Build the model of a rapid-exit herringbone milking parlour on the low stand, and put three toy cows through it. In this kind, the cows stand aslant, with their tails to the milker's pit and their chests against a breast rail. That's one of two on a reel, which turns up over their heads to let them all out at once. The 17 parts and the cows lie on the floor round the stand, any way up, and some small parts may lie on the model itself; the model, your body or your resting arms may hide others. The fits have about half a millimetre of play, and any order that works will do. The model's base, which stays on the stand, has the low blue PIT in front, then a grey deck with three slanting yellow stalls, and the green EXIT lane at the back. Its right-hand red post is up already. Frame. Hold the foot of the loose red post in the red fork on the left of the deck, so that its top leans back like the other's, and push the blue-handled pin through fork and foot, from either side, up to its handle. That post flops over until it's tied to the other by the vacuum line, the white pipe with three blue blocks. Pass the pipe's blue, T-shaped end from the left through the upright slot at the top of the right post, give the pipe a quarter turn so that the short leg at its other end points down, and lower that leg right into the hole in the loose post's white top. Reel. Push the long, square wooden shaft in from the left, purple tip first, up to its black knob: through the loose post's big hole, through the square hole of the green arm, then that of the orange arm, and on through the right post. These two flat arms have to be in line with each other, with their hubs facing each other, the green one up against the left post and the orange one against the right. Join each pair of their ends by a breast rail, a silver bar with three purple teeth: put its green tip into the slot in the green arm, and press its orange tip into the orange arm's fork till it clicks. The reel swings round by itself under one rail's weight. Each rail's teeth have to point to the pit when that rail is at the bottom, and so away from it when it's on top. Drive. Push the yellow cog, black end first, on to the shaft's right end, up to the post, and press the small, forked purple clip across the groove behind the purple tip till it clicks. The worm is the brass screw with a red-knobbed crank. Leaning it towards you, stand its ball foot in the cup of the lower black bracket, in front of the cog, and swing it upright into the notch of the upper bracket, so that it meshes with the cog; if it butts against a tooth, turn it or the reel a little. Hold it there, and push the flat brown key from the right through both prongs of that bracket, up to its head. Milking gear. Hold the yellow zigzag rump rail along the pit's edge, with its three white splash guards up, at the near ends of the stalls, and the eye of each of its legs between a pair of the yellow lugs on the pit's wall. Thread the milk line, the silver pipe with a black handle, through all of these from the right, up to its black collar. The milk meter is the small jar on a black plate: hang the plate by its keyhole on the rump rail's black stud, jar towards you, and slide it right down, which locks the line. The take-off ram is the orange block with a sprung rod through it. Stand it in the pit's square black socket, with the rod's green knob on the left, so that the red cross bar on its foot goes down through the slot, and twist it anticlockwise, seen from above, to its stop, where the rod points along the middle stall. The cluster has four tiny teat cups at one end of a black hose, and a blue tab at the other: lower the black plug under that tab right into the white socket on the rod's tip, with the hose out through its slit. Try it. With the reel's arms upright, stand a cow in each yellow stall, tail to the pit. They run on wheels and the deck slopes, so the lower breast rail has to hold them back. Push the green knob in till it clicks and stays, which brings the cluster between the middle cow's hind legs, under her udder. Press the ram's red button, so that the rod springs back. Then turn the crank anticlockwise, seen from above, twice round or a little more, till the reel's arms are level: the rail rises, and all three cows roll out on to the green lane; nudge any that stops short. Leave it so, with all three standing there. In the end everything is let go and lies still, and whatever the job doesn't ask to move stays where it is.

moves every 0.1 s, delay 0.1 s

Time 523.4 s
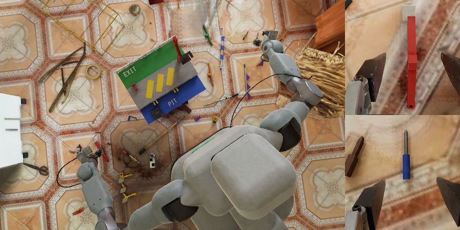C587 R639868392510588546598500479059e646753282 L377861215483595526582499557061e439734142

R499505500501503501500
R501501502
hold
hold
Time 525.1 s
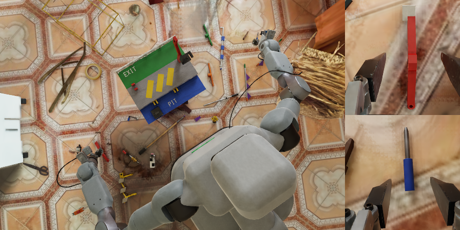C587 R639878396510588546597502475045e636758289 L377861215483595526582499557061e439734142

R503503502
R502501501
hold
hold
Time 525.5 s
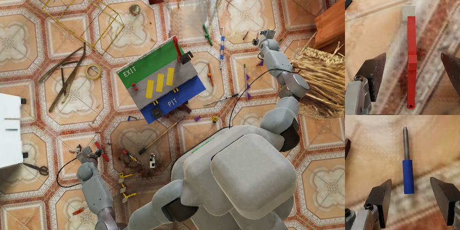C587 R640879397510588546597502475045e634757291 L377861215483595526582499557061e439734142

hold
hold
R499500500500500500460
R500500500500500500460
R499500500500500500466
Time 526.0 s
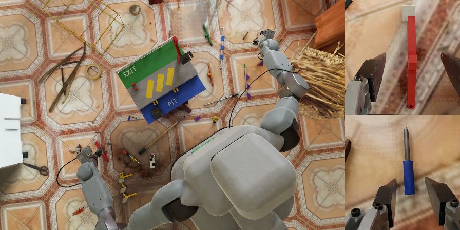C587 R640879397510588546597501475024e634757291 L377861215483595526582499557061e439734142

R500500500500500500486
R500500500500500500490
R500500500500500500490
R500500500500500500490
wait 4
L499510503498500499485
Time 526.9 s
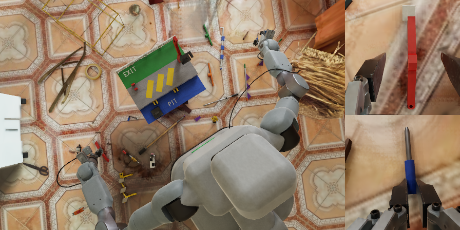C587 R640879397510588546597501475010e634757291 L377861215483595526582499557061e439734142

L497519506496500498485
L498524511497499497490
L496521509497499498500
L497514505498499498500e492505519
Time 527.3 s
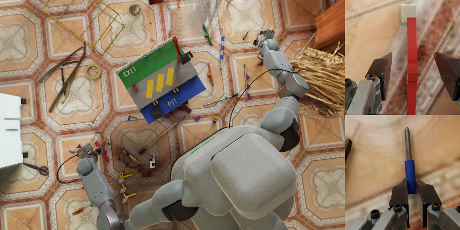C587 R640879397510588546597501475010e634757291 L376868217486597522582500557047e438740149

L498512503e492500514
L496512500
L499512501
L502510504
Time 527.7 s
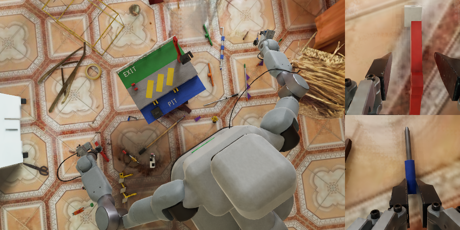C587 R640879397510588546597501475010e634757291 L375873218487597520582499557047e437742155

L500508503
L501506503e495498507
L501506502e494497507
L498506500
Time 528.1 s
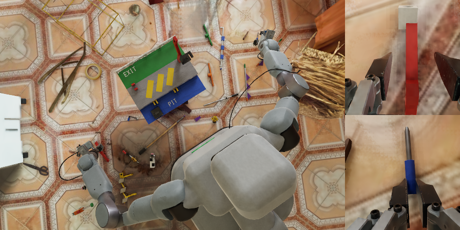C587 R640879397510588546597501475010e634757291 L375876220487597521582498558047e436744158

L498507501
L502506503
L502503502
hold
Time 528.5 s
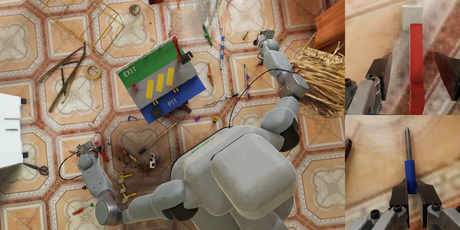C587 R640879397510588546597501475010e634757291 L374878219487597520582499557047e436744159

L502501502
L502501502
hold
hold
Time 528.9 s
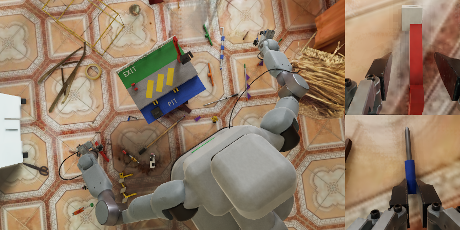C587 R640879397510588546597501475010e634757291 L374878220487597521582499557047e436744160

L500500500500500500460
L500500500500500500460
L500500500500500500465
L500500500500500500484
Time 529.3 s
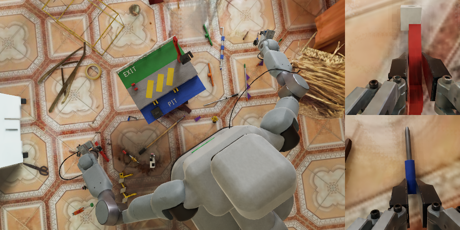C587 R640879397510588546597501475010e634757291 L374878220487597521582499557014e436744159

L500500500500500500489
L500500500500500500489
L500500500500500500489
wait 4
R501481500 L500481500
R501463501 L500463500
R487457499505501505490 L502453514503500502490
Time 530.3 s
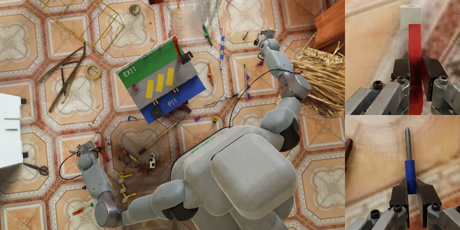C587 R641875396511589545597501474010e638756288 L375873219487597520582499558012e435742157

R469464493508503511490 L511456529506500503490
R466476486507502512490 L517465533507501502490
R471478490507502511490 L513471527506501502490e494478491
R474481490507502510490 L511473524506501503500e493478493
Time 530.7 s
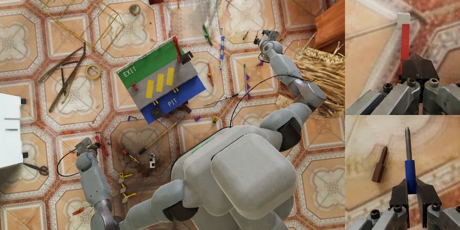C587 R631862393501585553594517471010e649752279 L378857229484595528581497559000e434733149

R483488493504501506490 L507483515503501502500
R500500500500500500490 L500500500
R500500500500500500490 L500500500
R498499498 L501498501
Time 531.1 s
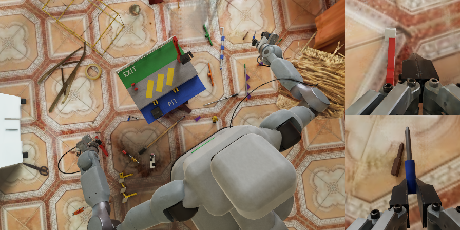C587 R626859391497582557592524470010e652751274 L380852234482593531581496558000e432729148

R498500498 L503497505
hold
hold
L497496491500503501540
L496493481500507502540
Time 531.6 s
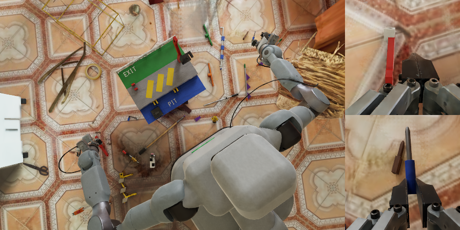C587 R626859391496582556592525471010e652751273 L380852235482593532582496557004e432728148

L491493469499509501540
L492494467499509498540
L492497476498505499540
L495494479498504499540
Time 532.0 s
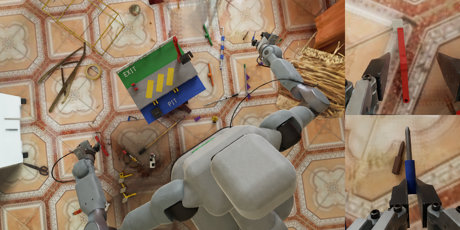C587 R626859391496582557592525471010e652751273 L378848225486593534588496547059e431720144

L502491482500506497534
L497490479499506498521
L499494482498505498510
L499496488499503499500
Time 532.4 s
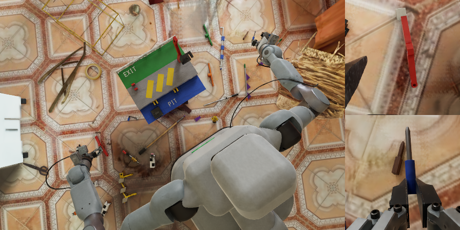C587 R626859391496582557592525471010e652751273 L378845219493594534592493539099e431715143

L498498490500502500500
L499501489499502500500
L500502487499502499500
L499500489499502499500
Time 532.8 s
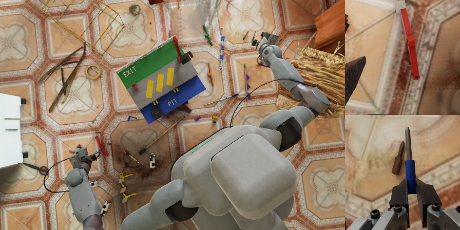C587 R626859391496582557592525471010e652751273 L378845216495594534593492536101e430713142

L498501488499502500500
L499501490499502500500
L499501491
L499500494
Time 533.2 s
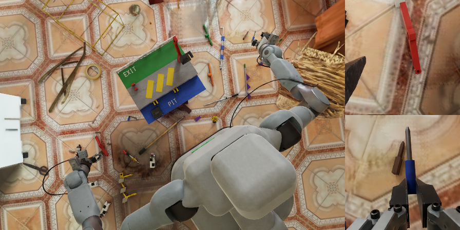C587 R626859391496582557592525471010e652751273 L379845213497594534594491533101e430712142

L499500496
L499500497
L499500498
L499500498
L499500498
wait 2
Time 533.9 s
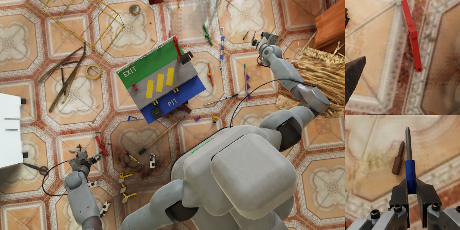C587 R626859391496582557592525471010e652751273 L378845212497594534594492533101e430712142

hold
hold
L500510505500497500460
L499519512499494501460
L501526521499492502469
